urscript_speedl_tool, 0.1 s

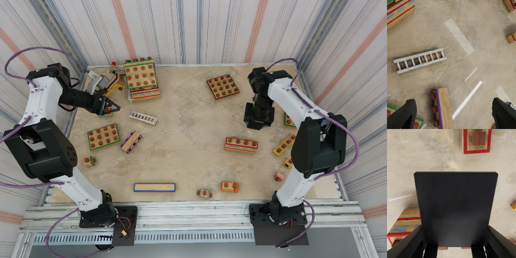R 232 731 432, 1 100 -3, 97 -1 -24, 51. L -303 646 465, 67 70 24, 68 -45 -58, 69. Camera 845, -1 87 49, 100 1 0

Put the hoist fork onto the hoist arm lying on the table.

speedl(in_tool([-0.003, 0.097, 0.030, 0.02, 0.03, 0.50]), a=5) # right
rq_move(226) # right
speedl(in_tool([-0.008, 0.056, -0.013, -0.08, 0.21, -0.23]), a=5) # left
rq_move(60) # left
